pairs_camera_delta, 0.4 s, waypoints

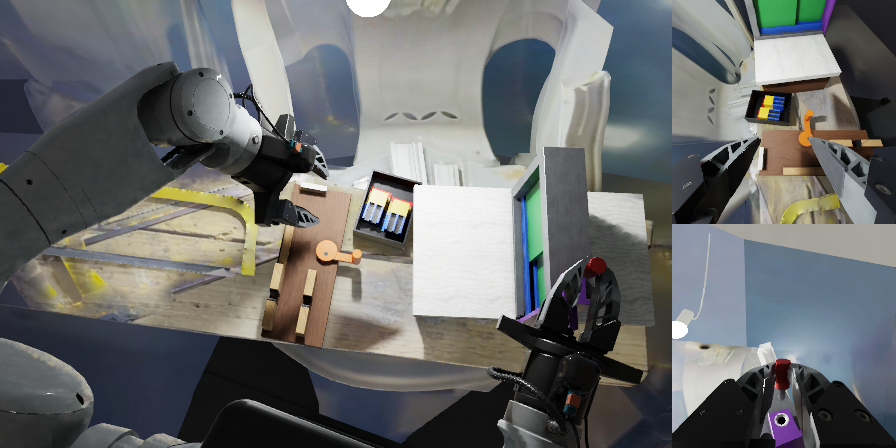R 273 52 715, 38 -91 17, 92 37 -10, 16. L -26 -38 917, 56 34 75, -19 94 -28, 60. Camera 992, 0 -29 -96

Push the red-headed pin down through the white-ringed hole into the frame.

R: position x=-7 y=+9 z=-1 rotation rx=+0.7 ry=+0.8 rz=-0.3 grip=-16 | L: position x=+0 y=+0 z=+0 grip=-1
